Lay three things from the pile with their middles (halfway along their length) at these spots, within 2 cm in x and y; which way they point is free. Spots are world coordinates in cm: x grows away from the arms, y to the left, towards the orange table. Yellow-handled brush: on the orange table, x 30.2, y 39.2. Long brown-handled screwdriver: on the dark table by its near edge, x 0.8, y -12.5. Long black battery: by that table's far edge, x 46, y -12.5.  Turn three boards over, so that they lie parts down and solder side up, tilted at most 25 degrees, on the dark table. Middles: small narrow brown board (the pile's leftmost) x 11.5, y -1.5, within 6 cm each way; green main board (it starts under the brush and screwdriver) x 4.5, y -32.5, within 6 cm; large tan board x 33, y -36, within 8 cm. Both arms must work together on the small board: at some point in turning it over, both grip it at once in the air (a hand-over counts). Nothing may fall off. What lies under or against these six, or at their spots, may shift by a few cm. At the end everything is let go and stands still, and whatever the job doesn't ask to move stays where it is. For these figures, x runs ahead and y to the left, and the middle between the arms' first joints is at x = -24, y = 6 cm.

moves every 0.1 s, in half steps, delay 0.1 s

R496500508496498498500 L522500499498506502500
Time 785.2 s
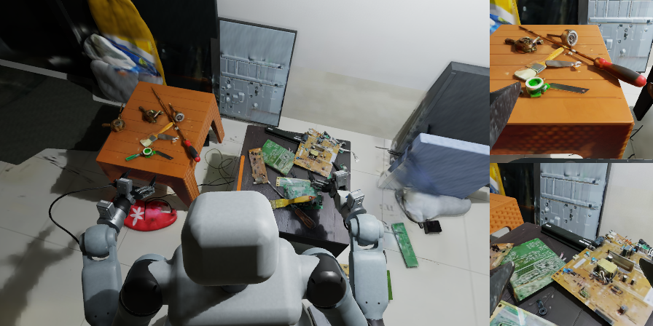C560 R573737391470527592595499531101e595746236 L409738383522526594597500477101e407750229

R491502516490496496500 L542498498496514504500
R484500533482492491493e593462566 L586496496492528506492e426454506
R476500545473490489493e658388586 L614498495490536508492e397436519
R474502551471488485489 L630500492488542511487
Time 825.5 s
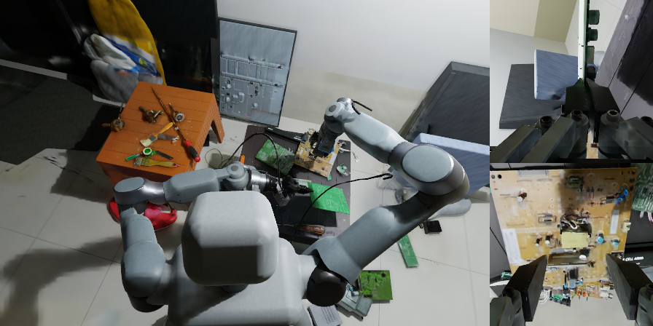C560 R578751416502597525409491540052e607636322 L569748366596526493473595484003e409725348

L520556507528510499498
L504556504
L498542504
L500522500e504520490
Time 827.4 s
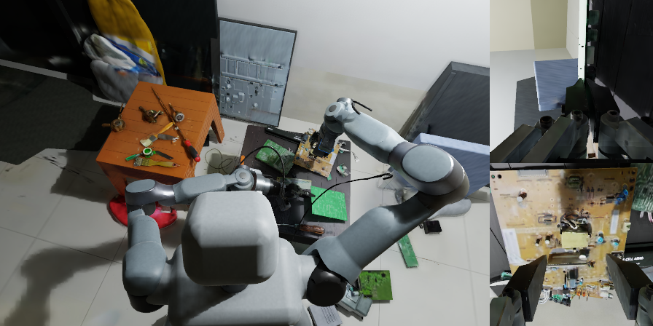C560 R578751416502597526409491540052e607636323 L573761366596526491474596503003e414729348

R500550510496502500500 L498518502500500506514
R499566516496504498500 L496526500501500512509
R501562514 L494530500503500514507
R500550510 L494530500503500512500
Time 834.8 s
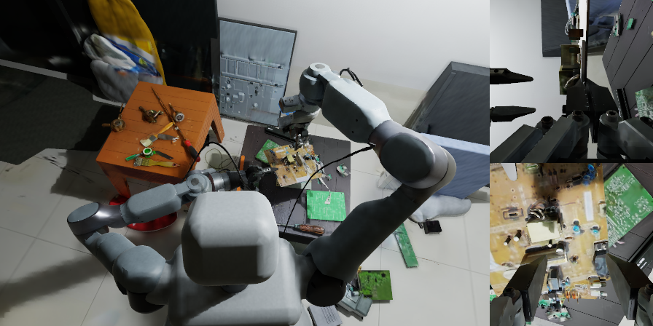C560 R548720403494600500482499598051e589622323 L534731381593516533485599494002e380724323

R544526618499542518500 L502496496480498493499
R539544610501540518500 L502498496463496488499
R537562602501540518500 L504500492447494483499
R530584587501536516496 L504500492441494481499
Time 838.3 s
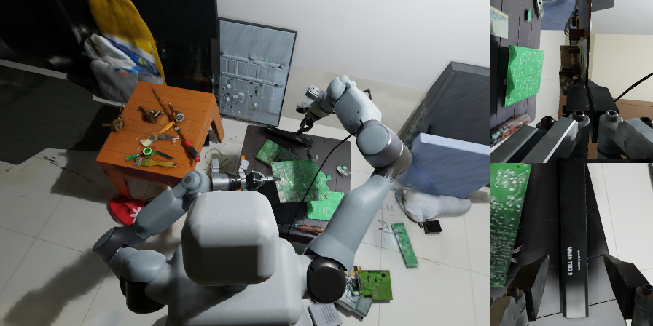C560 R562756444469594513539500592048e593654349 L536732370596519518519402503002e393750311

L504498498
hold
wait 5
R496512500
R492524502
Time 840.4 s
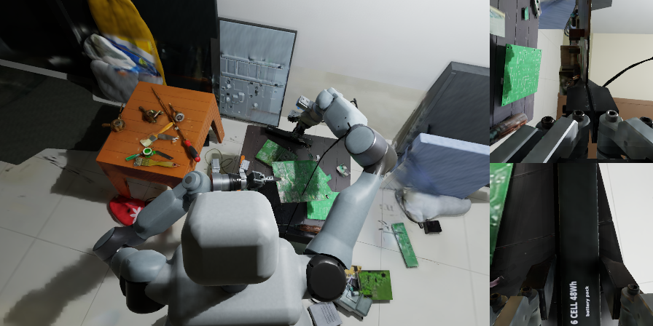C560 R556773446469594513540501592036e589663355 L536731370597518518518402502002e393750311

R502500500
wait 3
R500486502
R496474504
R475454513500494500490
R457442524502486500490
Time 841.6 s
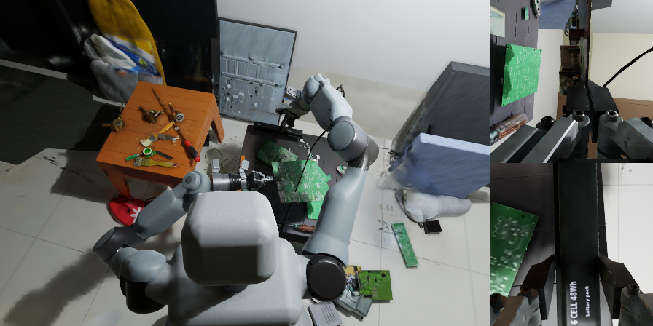C560 R541766451467594506522501598036e578665360 L537731370597518518518402502002e395750311

R491524516 L541524564500496500499
R494520510 L556534589500494500499
R500514506 L565540601498492498499
R500510506 L565540605498492500499
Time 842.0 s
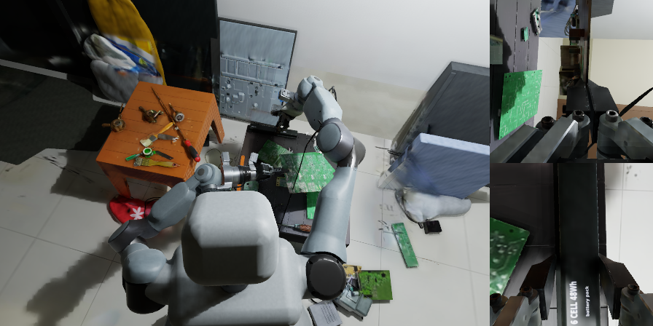C560 R538771453467594505519502598036e573671364 L547736384596517520517402502002e405753319

R498504504 L565544603498494500499
R498500504 L563540605500494500499
R498498504 L561544605498492500499
L561544603498492500499
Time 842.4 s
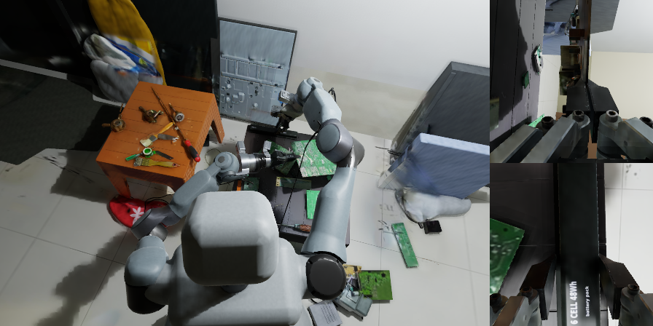C560 R538773453467594505519501598036e573672364 L559742401596517523516401503002e420754328

L550554582498494502499e545466552
L537564564e528464547
L516570537
Re510502498 L507566514
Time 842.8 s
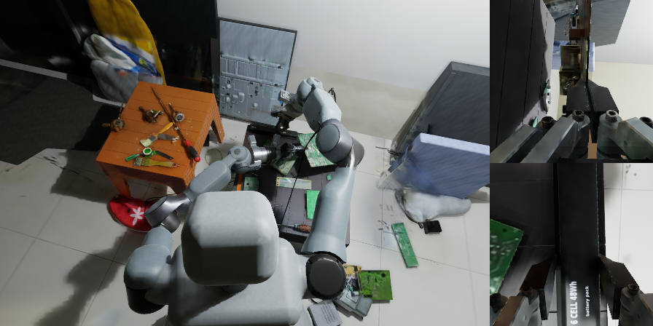C560 R538773453467594505519501598036e573672364 L571754418595516527516401504002e431748338

Re510502498 L500544504
L500524502e487482515
L500504502e483480517
L496502504
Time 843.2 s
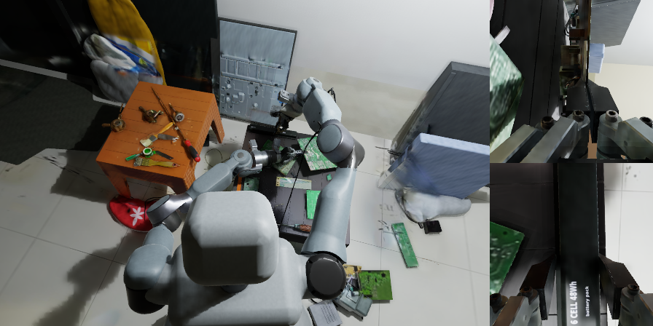C560 R537773453467594505519501598036e573673364 L572761419595517527516401505002e432748339

L496500504
L496498504
L496498504
L496500504
L496500504
L496498504
L498498504
L498498502
L498500502
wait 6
R500500500500500500515 L498504502500498500514
R500500500500500500515 L498508502500498500505
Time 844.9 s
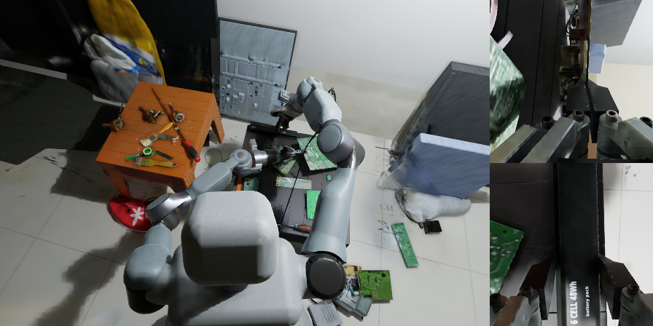C560 R538773453467594505519501598036e573673364 L571761419595517527516401505003e431746340

R500500500500500500514 L498524498498500510506
R500506496500500500505 L496536496495500518500e489474523
R508482494 L484526493495500516505e475472521
R516456493 L469520489499502514500
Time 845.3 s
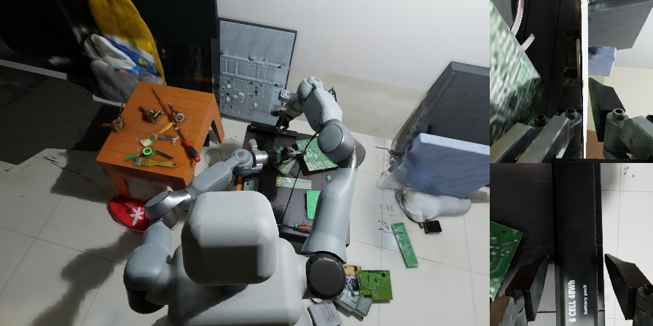C560 R538772453467594506519501598050e574671363 L570765419593524527523403507009e429744341

R530418495 L445498483498502508509
R540400492 L431472477500500504508
R536412494 L421440476502500500521
R526436497 L420420468500502500517
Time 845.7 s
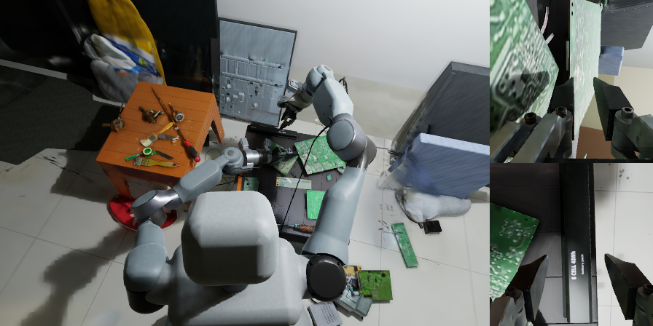C560 R544755452466594506519501598050e578663360 L558762417592529527527404508020e418741341

R514474493 L439432475500502500518
R506496500 L459448482502502500510
R504506498 L481482487500502502505
R502508498 L492498496
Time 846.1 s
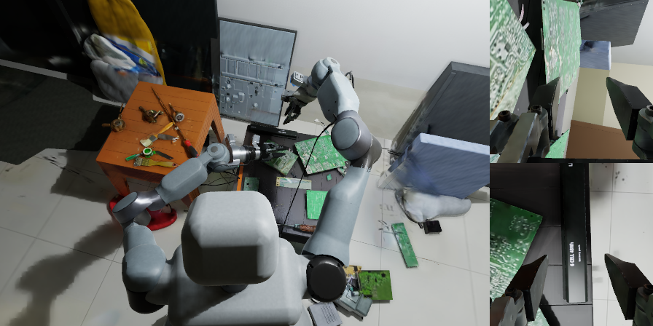C560 R546748452466594506519500598050e579660359 L547750413592528527527404508040e407738338

R502506496 L500506496
R502506496 L500508498
R502506498 L500510498
R504506498 L498510498
R504506498 L498510498
R502506498 L500508498
R502506498 L500508498
R502506498 L498510498
R502506498 L498510498
R502506498 L500508498
R502506498 L500508498
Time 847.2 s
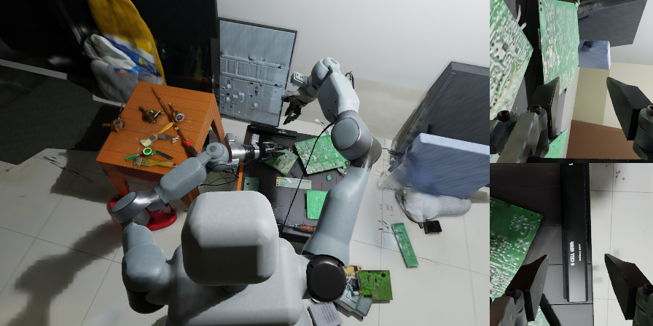C560 R546748452466594506519500598050e579660359 L547749412592528526527404507040e406738338

R500504498 L498510498
L498510498
L500508498
L500508498
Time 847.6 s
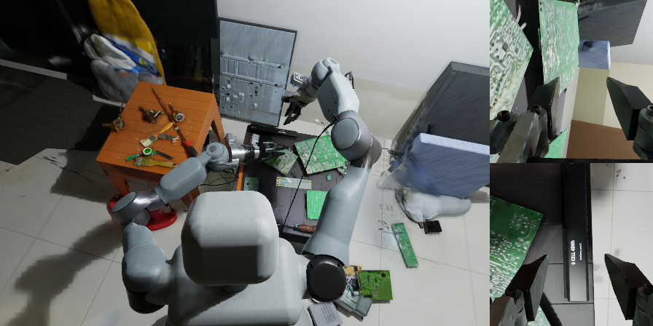C560 R546749452467594506519501598050e579660359 L547749412592528526527404507040e406738338

L498510498
L498510498
L500508498
L500508498
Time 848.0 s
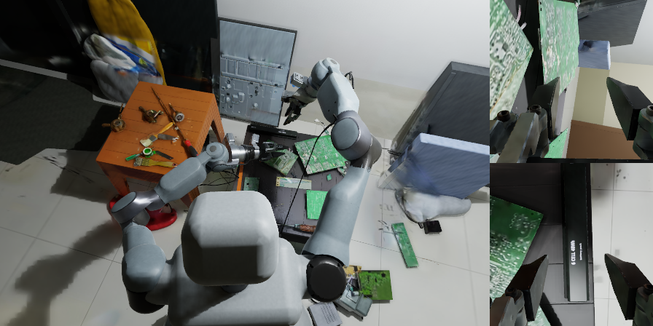C560 R546749452467594506519501598050e579660359 L547749412592528526527404507040e406738338

L498510498
L498510498
L500508498
L500508498
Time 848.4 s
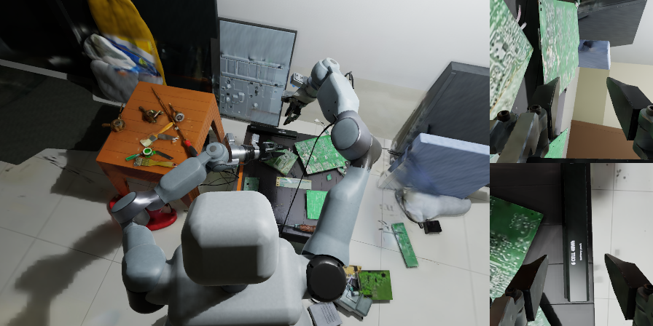C560 R546749452467594506519501598050e579660359 L547749412592528526527404507040e406738338

L498510498
L498510498
L500508498
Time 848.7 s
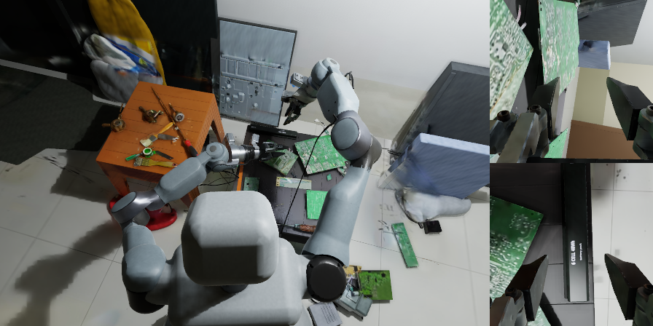C560 R546749452467594506519501598050e579660359 L547749412592528526527404507040e406738338

L500508498
L498508498
L498508498
L500510498
L498510498
L498510498
L498510498
done
